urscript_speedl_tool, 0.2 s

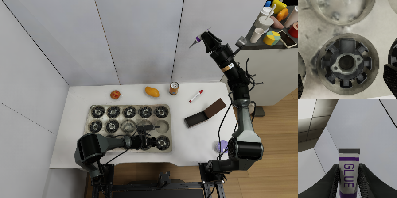R 205 427 521, -62 -50 61, 41 45 79, 24. L -62 1009 276, 0 97 26, 100 0 0, 99. Camera 1082, -2 87 50, 100 3 0

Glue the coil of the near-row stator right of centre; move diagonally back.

speedl(in_tool([0.000, 0.000, 0.000, 0.00, 0.00, 0.00]), a=5) # right
rq_move(229) # right
speedl(in_tool([-0.012, 0.011, 0.021, -0.01, 0.02, 0.00]), a=5) # left
rq_move(1) # left
